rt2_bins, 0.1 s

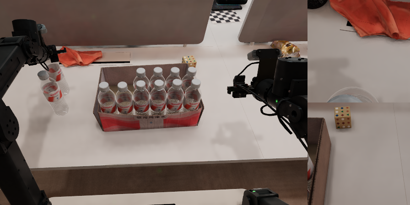R 305 -290 292, 86 4 -50, 5 -100 -1, 55. L 542 382 211, 73 18 -66, 23 -97 -1, 32. Camera -119 8 714, 64 -4 -77, -5 -100 1

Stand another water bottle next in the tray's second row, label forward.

0 128 128 128 128 128 128 93 128 128 141 128 125 128 255
